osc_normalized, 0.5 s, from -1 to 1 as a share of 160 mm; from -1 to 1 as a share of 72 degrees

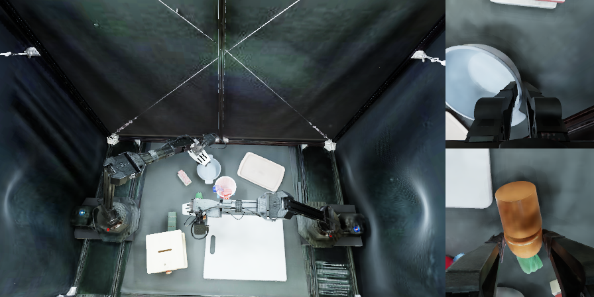R 60 84 26, 13 0 -99, -9 100 -1, 38. L 293 95 41, 2 -21 -98, 70 70 -14, 4. Camera -190 -12 1241, 42 0 -91, 3 -100 1

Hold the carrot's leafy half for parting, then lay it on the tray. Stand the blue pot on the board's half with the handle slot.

[0.000, -0.004, 0.166, 0.000, 0.000, 0.000, 1.00, -0.005, 0.000, 0.158, 0.001, 0.006, -0.004, 1.00]
